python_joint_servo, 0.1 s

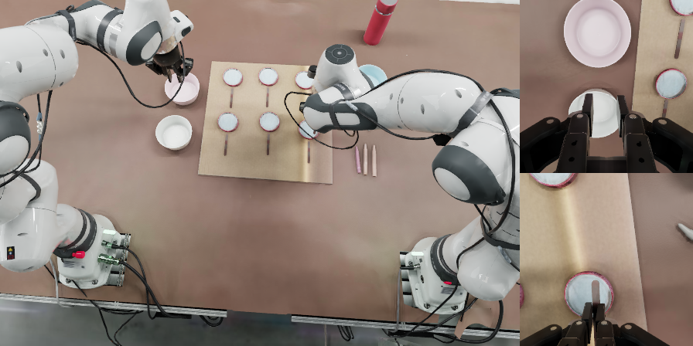R joints 59 21 -17 -125 13 144 38, 416 -154 76, -1 0 -100, -11 -99 0, 7. L joints -82 3 54 -130 -2 131 -27, 466 291 201, 0 0 -100, 2 -100 0, 24. Camera -150 0 1206, 31 2 -95, 7 -100 1
right.servo_j([1.025, 0.364, -0.302, -2.180, 0.227, 2.517, 0.669])
right.gripper.move(0.007)
left.servo_j([-1.428, 0.051, 0.948, -2.261, -0.041, 2.289, -0.476])
left.gripper.move(0.024)

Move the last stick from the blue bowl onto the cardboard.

right.servo_j([1.105, 0.319, -0.303, -2.222, 0.180, 2.524, 0.791])
right.gripper.move(0.000)
